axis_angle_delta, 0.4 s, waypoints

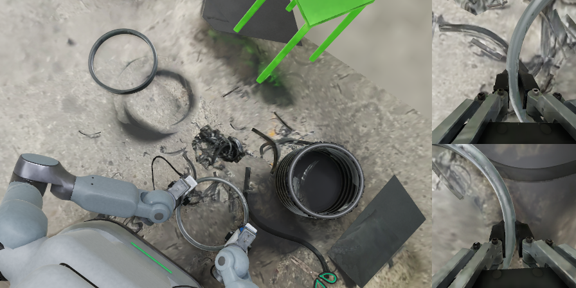R 254 -205 32, 25 0 -97, -1 -100 0, 13. L 281 46 32, 32 -7 -94, -21 -98 0, 12. Camera 292 -72 1563, 12 8 -99, 57 -82 0

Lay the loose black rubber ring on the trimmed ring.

right position: 0.6 0.0 6.0; rotation: 0.07 -1.00 -0.04 0.7; gripper: 0.0
left position: 0.5 -0.3 6.0; rotation: -0.43 -0.84 0.32 1.0; gripper: 0.0
